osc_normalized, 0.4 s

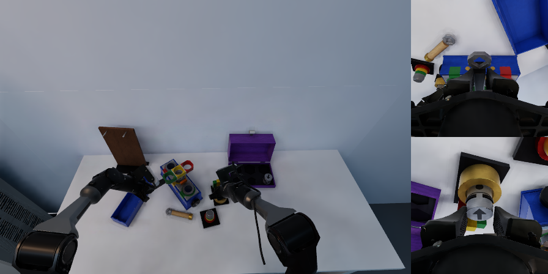R 381 -132 73, 47 20 -86, -39 92 0, 33. L 362 167 136, 29 -40 -87, 81 59 0, 18. Camera -60 -53 916, 67 -2 -74, -3 -100 0

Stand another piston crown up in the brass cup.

[0.002, 0.005, -0.065, 0.005, 0.002, 0.009, 0.56, 0.000, 0.000, 0.000, 0.000, 0.000, 0.000, 1.00]
